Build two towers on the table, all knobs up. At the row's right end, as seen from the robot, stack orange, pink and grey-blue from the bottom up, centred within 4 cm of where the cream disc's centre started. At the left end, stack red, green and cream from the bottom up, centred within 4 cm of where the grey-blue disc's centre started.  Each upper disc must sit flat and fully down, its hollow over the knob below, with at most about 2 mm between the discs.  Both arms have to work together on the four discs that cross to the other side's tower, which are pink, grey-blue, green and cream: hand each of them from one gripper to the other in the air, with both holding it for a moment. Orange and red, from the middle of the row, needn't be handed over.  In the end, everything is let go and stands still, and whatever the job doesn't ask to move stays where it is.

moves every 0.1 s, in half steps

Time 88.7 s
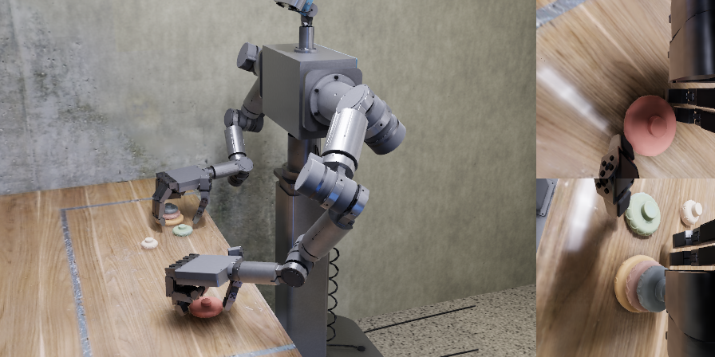C520 R431712736499599486598498479087e470653831 L466714602508600498404507474075e544623556 E500560

R501506498 L500504500
R501504498 L500504500
R501504498 L500504500
R501504498 L500504500
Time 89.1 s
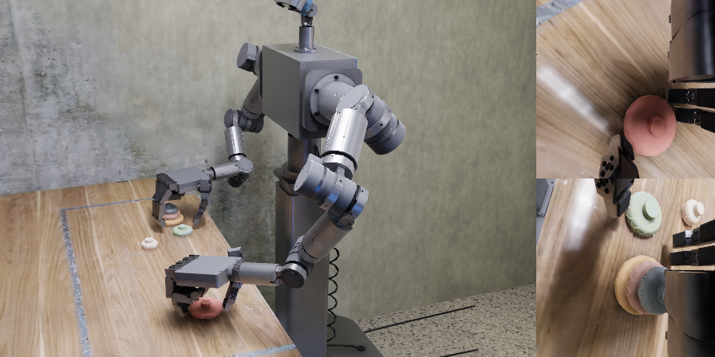C520 R431713736499599486598498479087e471653831 L465715602508600498404507474075e544624556 E500560

R503504499
R503504499
R501504496
R501504496
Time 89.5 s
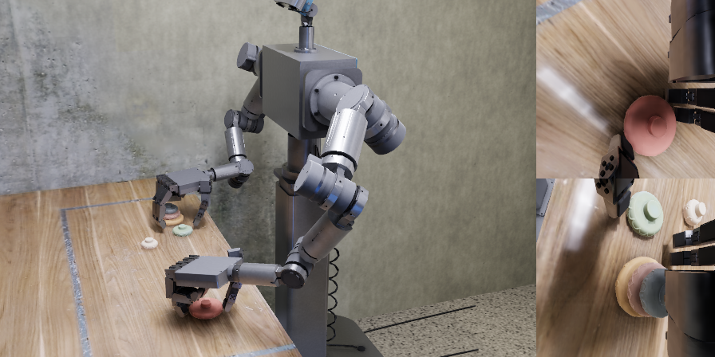C520 R432714735499599486598498479087e471654830 L465715602508600498404507474075e544624557 E500560

R501504498
R501504498
R501504498
R501504498
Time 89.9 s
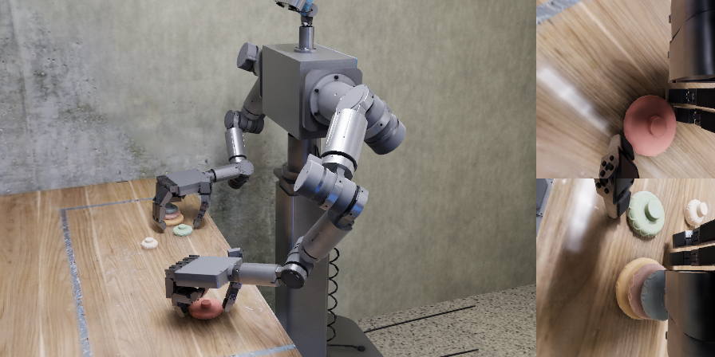C520 R432715735499599486598498479087e471654829 L465715602508600498404507474075e544624557 E500560

hold
hold
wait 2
R504504495500500500491
R506508489500500500491
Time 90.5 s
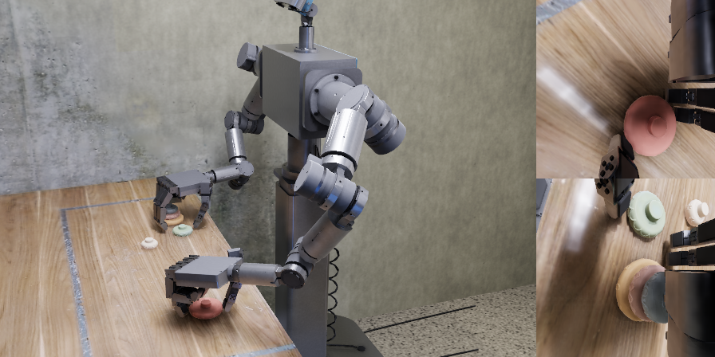C520 R432716734499599486598499479081e471654828 L465715602508600498404507474075e544624557 E500560

R505508491500500500493
R501506496
hold
hold
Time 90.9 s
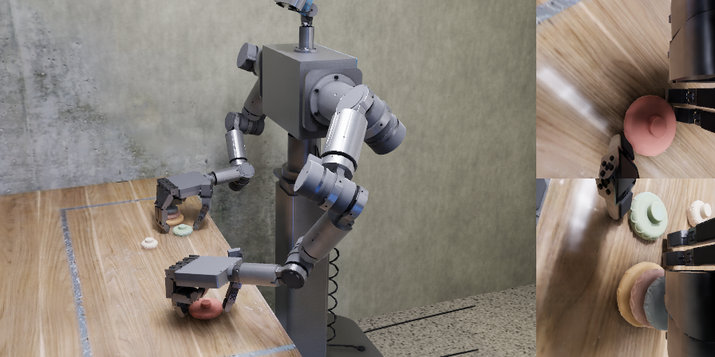C520 R432717733499599486598499479076e472655827 L465715602508600498404507474075e544624557 E500560

hold
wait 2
R500500500500500500479 L500500500500500500526
R500500500500500500479 L500500500500500500526
R500500500500500500493 L500500500500500500510
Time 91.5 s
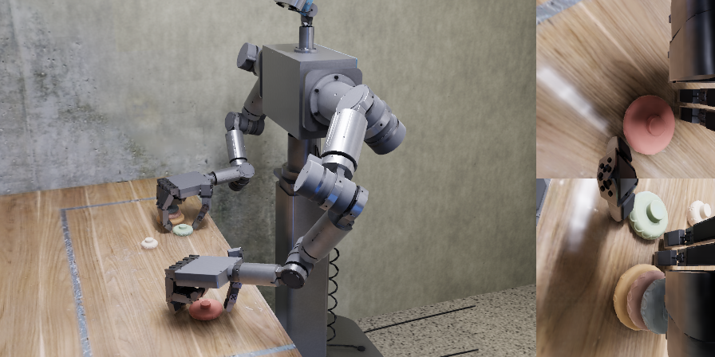C520 R432716733499599486598498479058e471655827 L465715602508600498404507474099e544624557 E500560

hold
hold
hold
R499474502 L500476500
R499450502 L500450500
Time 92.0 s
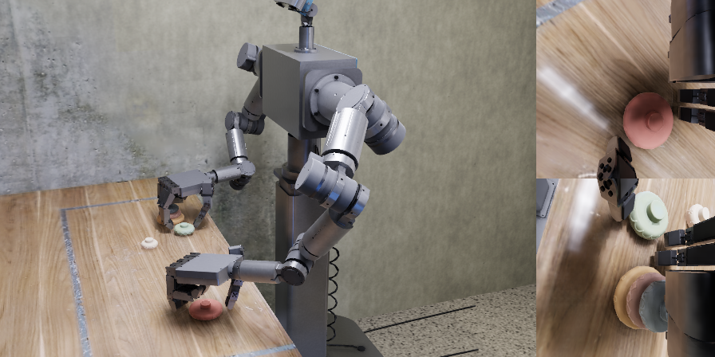C520 R434713733499599487598498480058e471654828 L466712603508600498403508475100e545622555 E500560

R501422498 L498420499500500500481
R498402499 L498400499500500500481
R501438498 L497436497499498502494
R500484500 L499482497
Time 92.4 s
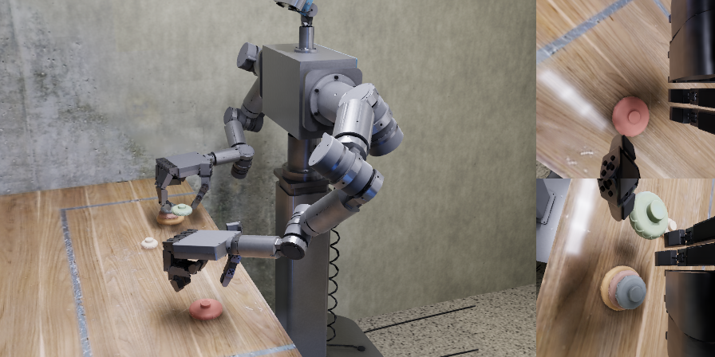C520 R432699733498599486598498479058e470652833 L465698602507600498404506474080e550612551 E500560

hold
hold
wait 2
R498502487e495502490
R492510453499496496500e484508461
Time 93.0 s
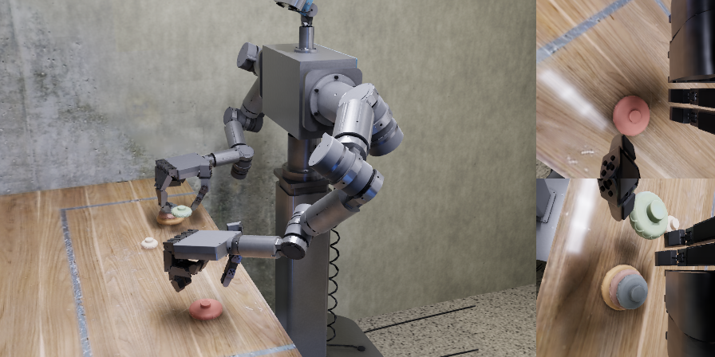C520 R432700731500599487598498480058e469652830 L465698602507600498404506474080e550612551 E500560

R486512409498494493500e473510423
R478506375498494493500e465506391
R480490350497492495500e463494372
R482472346499492497500e468480369
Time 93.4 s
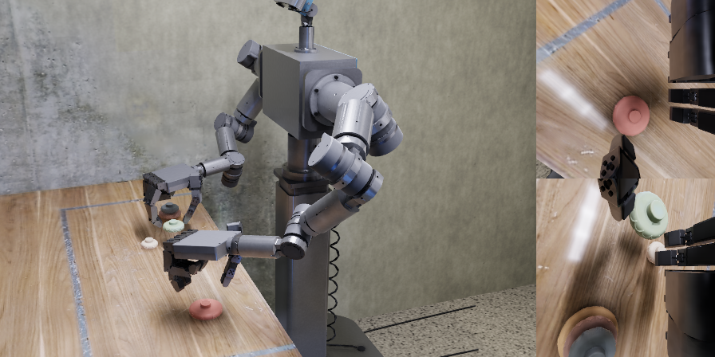C520 R428701705506599486598492484058e463652810 L465698602507600498404507474080e549612551 E500560

R486456358498492499500e476472380
R491454387497492501500e485470406
R496468431e492478442
R498486474e497490478
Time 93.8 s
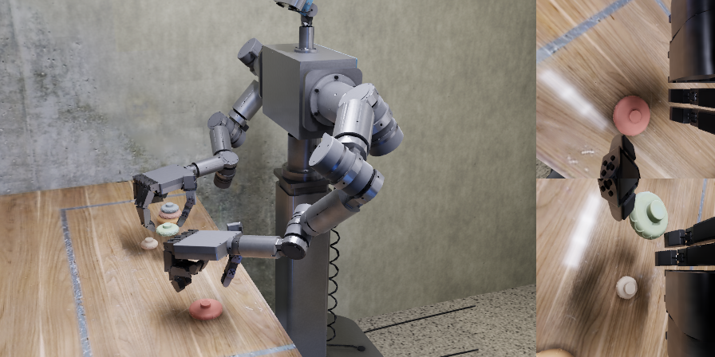C520 R427694685507599485599492489058e460648792 L465698602507600498404507474080e550612551 E500560

R500496494
hold
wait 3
L490498509502500501500e493504502
L470496534506500506500e477520511
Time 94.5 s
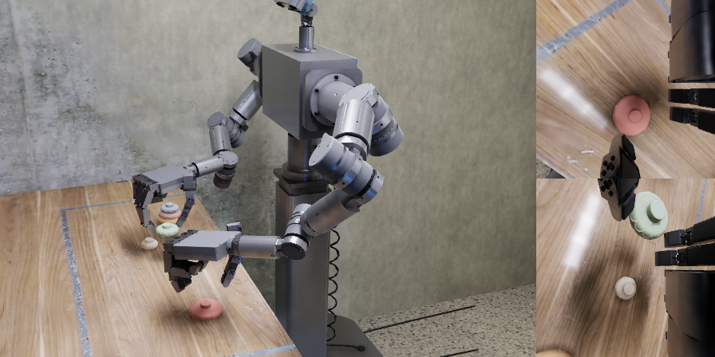C520 R427694685507599485599492489058e459647791 L464698604507600499404506474080e548614552 E500560

L446492566515498513500e458542524
L429488598521494518500e444560540
L419486621526488517500e437574557
L419484633531482515500e435580573
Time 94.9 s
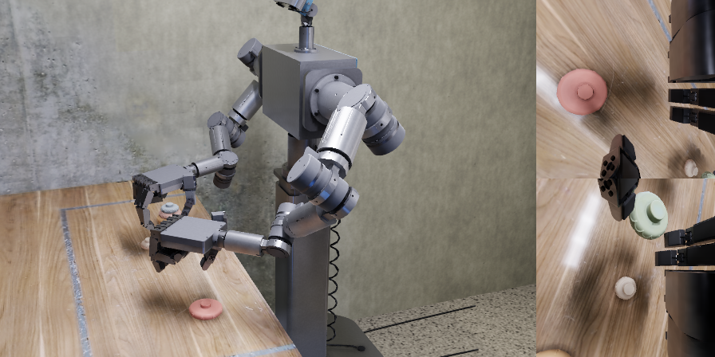C520 R427694685507599485599492489058e459647791 L448695624494599514406499467081e538626561 E500560

L426482638534476511500e440582590
L440486636534472505500e449578601
L456490624534472499500e460568605
L473496611532472494500e474556603
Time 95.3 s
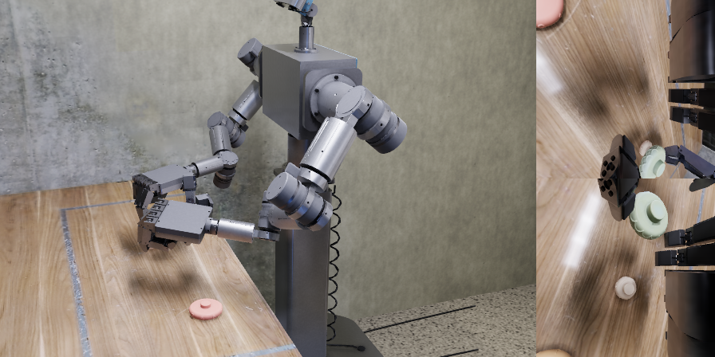C520 R427694685507599485599492489058e459647791 L436693650485593535415506448081e528641581 E500560

L486502592525474489500e483544594
L495502572518482489500e490528573
L501502542511490493500e494514542
L501502517505496497500e499506516
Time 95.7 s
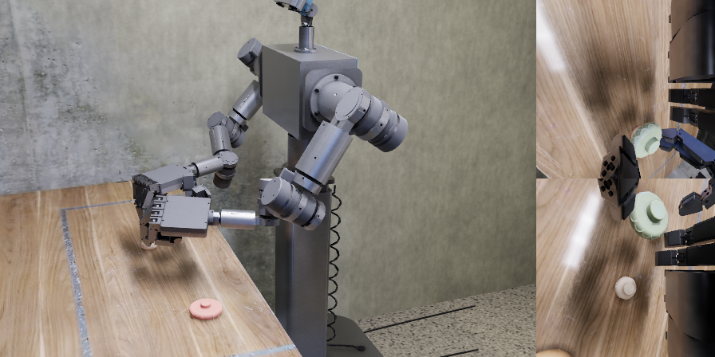C520 R427694685507599485599492489058e459647791 L435693663486589543422517440081e525647594 E500560

hold
hold
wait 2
L496504507e499502510
L490514524e496506530
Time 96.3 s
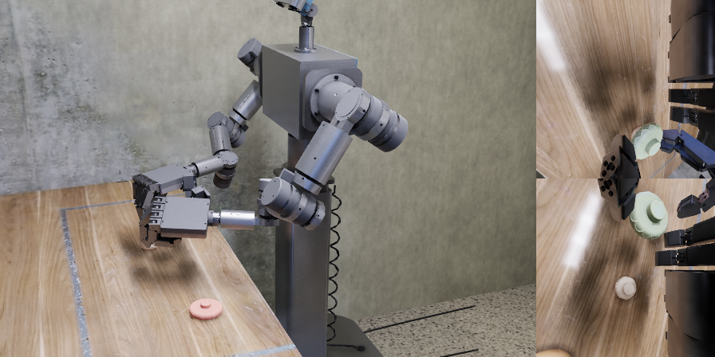C520 R427694685507599485599492489058e459647791 L434694664486589543422517439081e525647596 E500560

L488516530503500499500e494508536
L494508517e498504518
L499502504
hold
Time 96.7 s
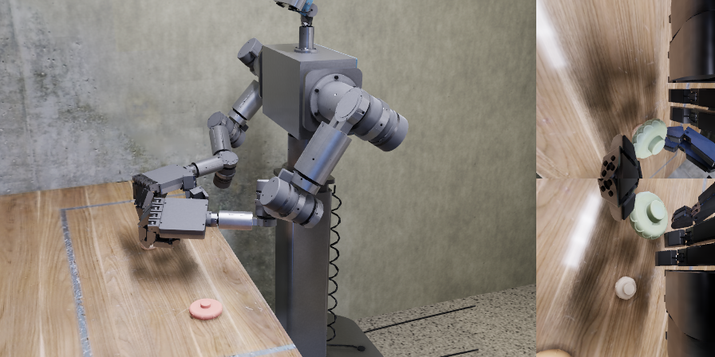C520 R427694685507599485599492489058e459647791 L433696667487589544422518440081e525648600 E500560

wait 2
L499500502500500500495
L499500504500500500495
hold
L499500504
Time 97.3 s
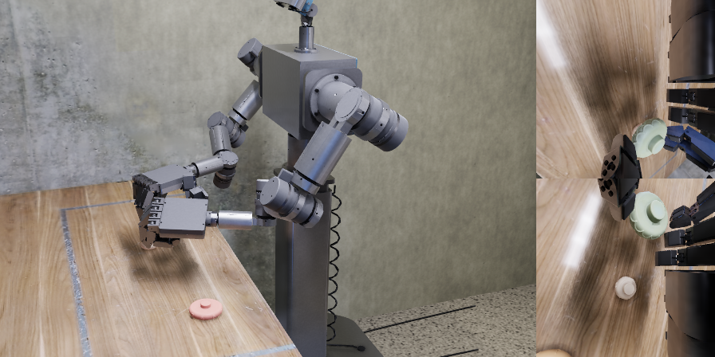C520 R427694685507599485599492489058e459647791 L433696667486589544422518440077e525648600 E500560

L498500506
L498500506
L499500504
hold
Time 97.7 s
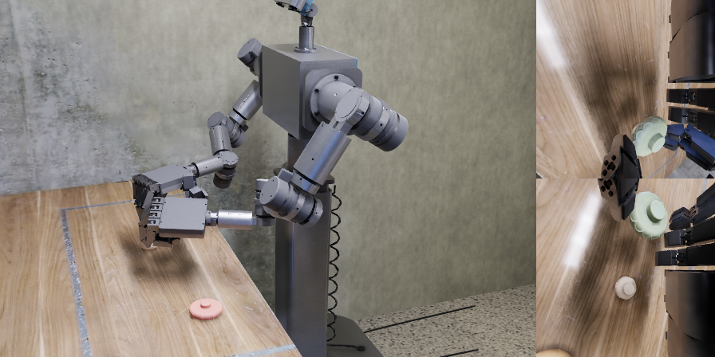C520 R427694685507599485599492489058e459647791 L433696668486589545422518440077e525648601 E500560

L499500504
L499500504
L499500502500500500479
L500500500500500500479
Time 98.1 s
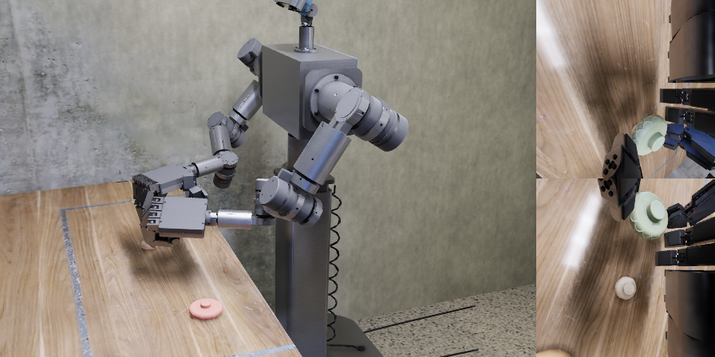C520 R427694685507599485599492489058e459647791 L433696669486589544422518440062e524649602 E500560

L500500500500500500492
hold
hold
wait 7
R500500500498500499524
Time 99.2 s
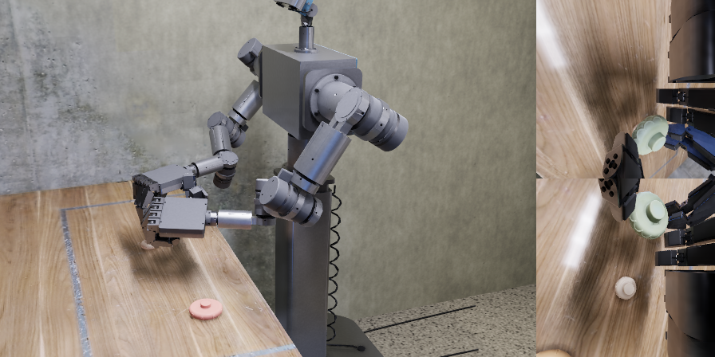C520 R427694685507599485599491489065e459647791 L433696669487589544422518440058e524649602 E500560

R500500500498500499524
R499500502500500500509
hold
hold
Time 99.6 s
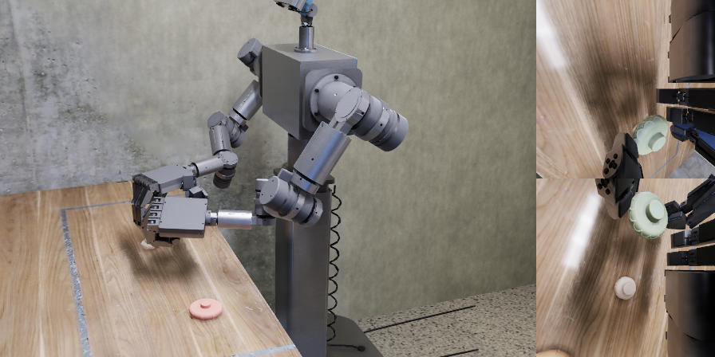C520 R427694685507599485599492489082e459647792 L433696669487589544422518440058e524648601 E500560

hold
R496488511 L503490492
R492474523 L505482485
R489456534500500500493 L504470480
R486442542500500500493 L507462479
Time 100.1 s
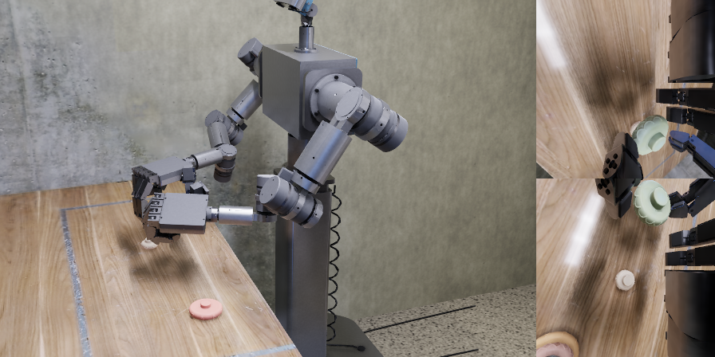C520 R426687690506599486599492490078e457647797 L434691666487589545422518440058e524647597 E500560

R489462526 L504476487
R496490507 L499494496
hold
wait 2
L503506486e504500493
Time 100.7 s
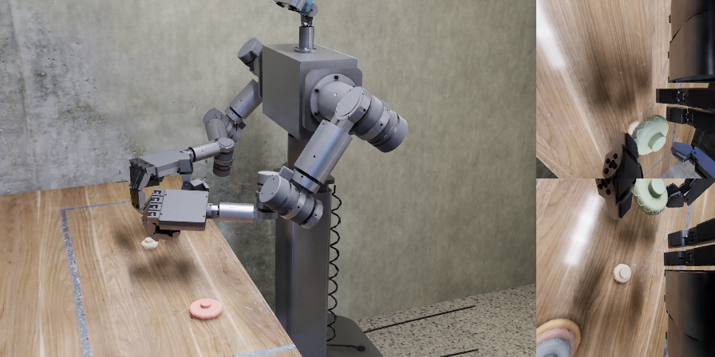C520 R424684693506599485599492489076e455646800 L434689665486588545422518440058e525646594 E500560

L508522452500496500500e517502476
L519542407500490500500e532504454
L533556370500488500500e549502436
L551560346497490501500e561496424
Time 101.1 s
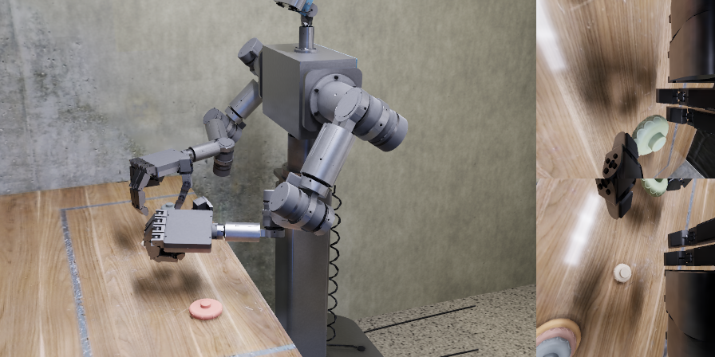C520 R424684693506599485599492489076e455646800 L439697643483588545426519435058e532646584 E500560

L567556337497492501500e572486418
L581548339498494499500e577478420
L592538350e578468425
L594526369497500497500e571462433
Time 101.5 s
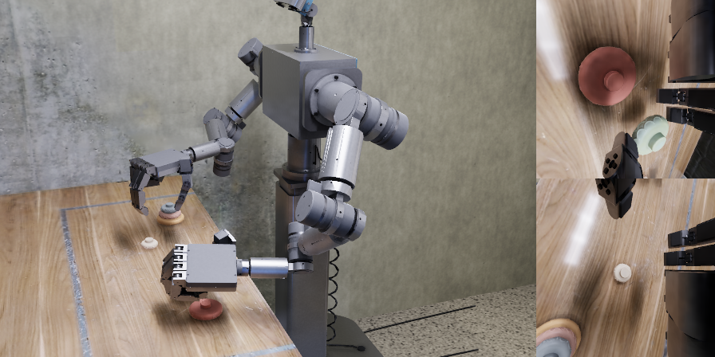C520 R424684693506599485599492489076e455646800 L456706611481588544428518433058e547642568 E500560

L586516394497502495500e560460446
L568508424e547466461
L542504455499502497500e528478478
L518502483e511490491
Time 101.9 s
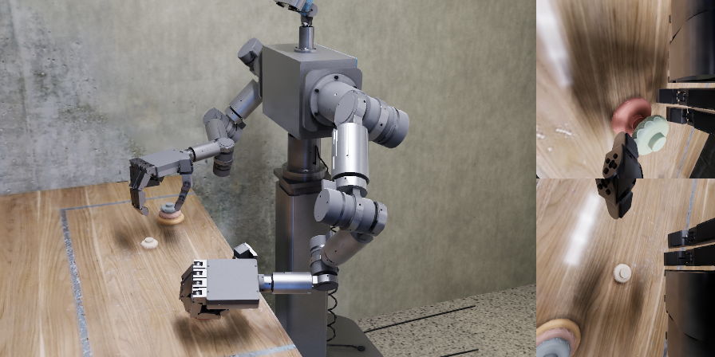C520 R424684693506599485599492489076e455646800 L468707597483588544428519433058e555636561 E500560

L503500497
hold
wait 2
R489516509500504500500e503504503
R463554534499514502500e511510510
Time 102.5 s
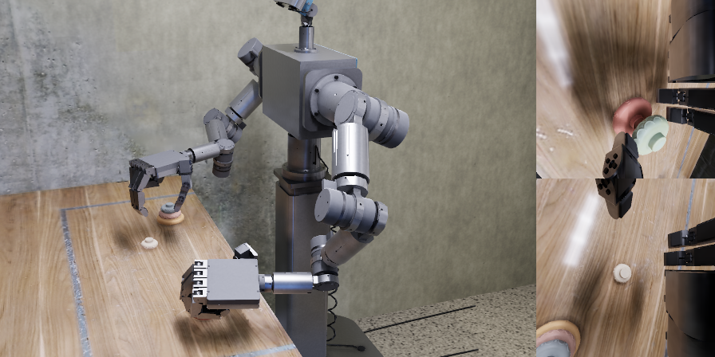C520 R422686694506598483599492487076e455647801 L468707597483588544428519434058e556636561 E500560

R438592564503522505500e518518515
R431608585503522509500e523520518
R443594582503518509500e521518518
R466562558504510508500e515512511
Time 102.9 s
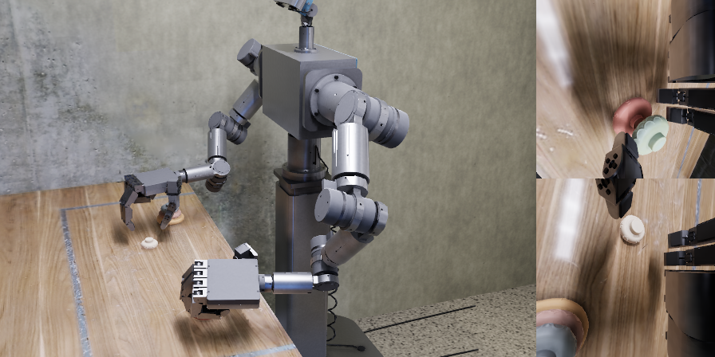C520 R409706709498599485596497472077e459650804 L468707597483588544428519434058e556636561 E500560

R487524525e507506504
R498506506
hold
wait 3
L500508500e499504504
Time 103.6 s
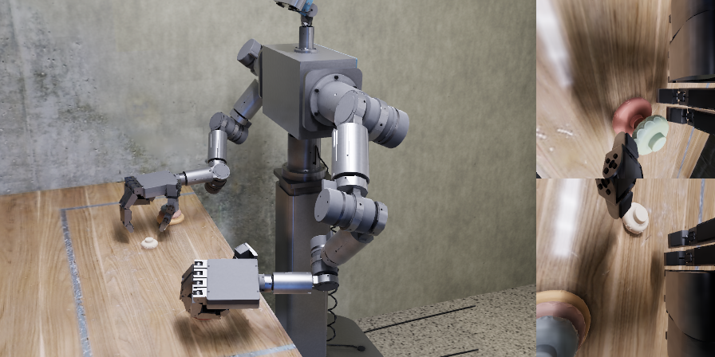C520 R409708711497599485596499472077e460651805 L468707597483588544428519434058e556636561 E500560

L501524504e496516513
L500528506501500498500e495518515
L501516504e497510508
hold
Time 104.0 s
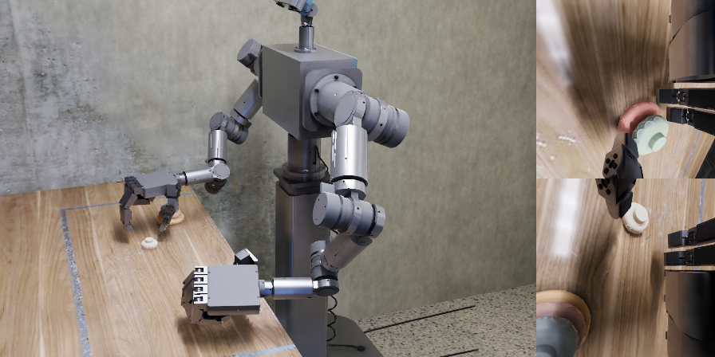C520 R409708711497599485596499472077e460651805 L469712598485589544428520434058e555638563 E500560

hold
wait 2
R503506497 L498502499
R504512495 L498504499
R503514497 L498504499
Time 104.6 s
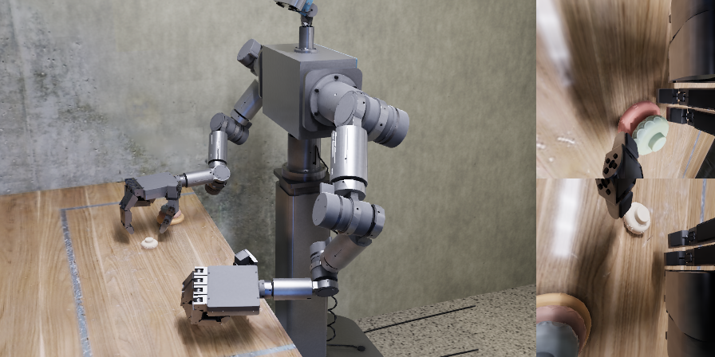C520 R409709711497599485596499472077e460651804 L468712598485589544428520434058e555638564 E500560

R503510499
R503508497 L498504499
R501508496 L500506500
R501510496 L500506500
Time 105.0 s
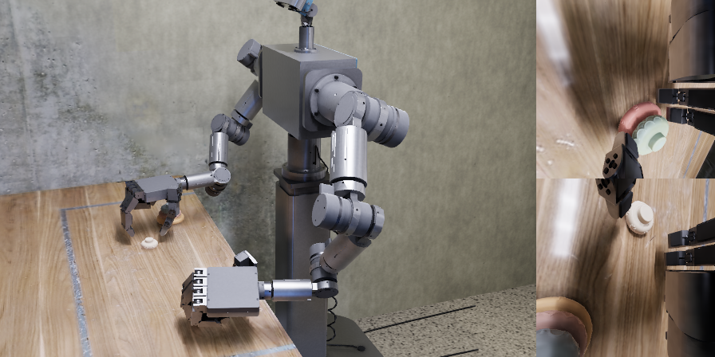C520 R409711710497599485596499471077e461652802 L468713598485589544428520434058e555639564 E500560

R501510498 L500506500
R501508498 L500506500
hold
R501504498 L500502500
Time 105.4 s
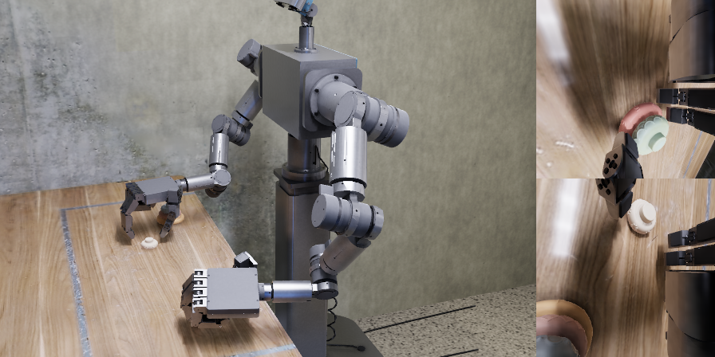C520 R409712710497599485596499471077e462652801 L468714598484588544428520434058e554640565 E500560

R501504498 L500504500
R501504498 L500504500
R501506498 L500504500
R501506498 L500504500
